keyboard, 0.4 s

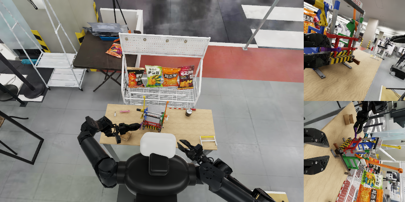R 233 1217 388, -58 42 70, 77 0 63, 22. L -69 1298 544, 95 17 25, -8 93 -36, 10. Camera 1408, 2 85 52, 100 -3 0

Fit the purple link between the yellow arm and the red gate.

R> x1 L> d1 r9 w4 k15 j4 x10
